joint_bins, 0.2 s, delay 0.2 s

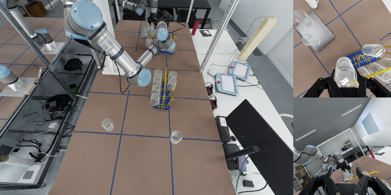R joints 47 -39 83 10 121 66, 479 64 526, 1 100 0, 87 -1 -50, 88. L joints -58 -91 -127 -81 -128 -97, 412 462 247, 0 0 -100, 81 -59 0, 71. Camera 403 -1122 1004, -2 57 -82, 100 5 1

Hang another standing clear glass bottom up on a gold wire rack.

128 128 128 128 128 128 254 131 129 132 121 130 124 116
